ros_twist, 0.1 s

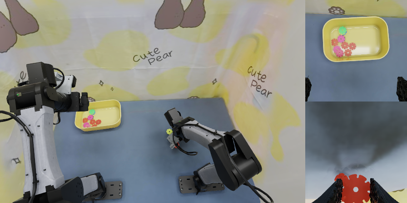R 255 -208 30, 36 -38 -85, 81 57 9, 31. L 275 273 312, 49 0 -87, 1 -100 1, 94. Camera -89 -5 841, 56 -4 -83, -7 -100 0

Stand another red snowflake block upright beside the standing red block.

right_twist: {linear: {x: -0.006, y: -0.007, z: -0.019}, angular: {x: -0.01, y: 0.06, z: -0.02}}
right_gripper: {position: 0.027}
left_twist: {linear: {x: 0.000, y: 0.000, z: 0.000}, angular: {x: 0.00, y: 0.00, z: 0.00}}
left_gripper: {position: 0.094}
